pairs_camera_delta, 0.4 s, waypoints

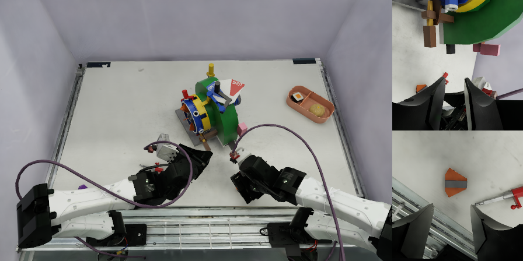R 175 196 933, -30 9 95, 78 -55 30, 52. L 27 80 858, 37 -52 77, 44 -63 -64, 27. Camera 971, -2 -51 -86

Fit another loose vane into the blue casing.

R: position x=+1 y=+2 z=+10 rotation rx=-0.9 ry=+1.3 rz=+0.3 grip=+1 | L: position x=+1 y=+1 z=-1 rotation rx=-0.1 ry=+0.0 rz=+0.0 grip=+1
